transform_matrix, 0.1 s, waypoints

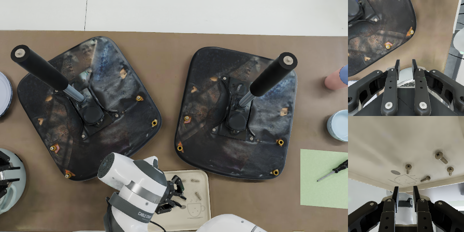R 276 -22 55, -40 -59 -70, 83 -55 -1, 26. L 383 429 264, -2 -6 -100, -100 -4 3, 26. Camera 450 15 874, 15 -1 -99, 1 -100 1
right matrix: 0.379 0.834 -0.401 0.276 0.592 -0.551 -0.588 -0.022 -0.711 -0.014 -0.703 0.055; gripper: 0.026
left matrix: 0.042 -0.999 -0.023 0.383 -0.997 -0.041 -0.064 0.429 0.063 0.025 -0.998 0.264; gripper: 0.026

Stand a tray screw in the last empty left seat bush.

right matrix: 0.388 0.837 -0.386 0.279 0.588 -0.547 -0.595 -0.017 -0.710 0.004 -0.704 0.041
left matrix: 0.064 -0.998 -0.006 0.376 -0.998 -0.064 -0.017 0.439 0.016 0.007 -1.000 0.272
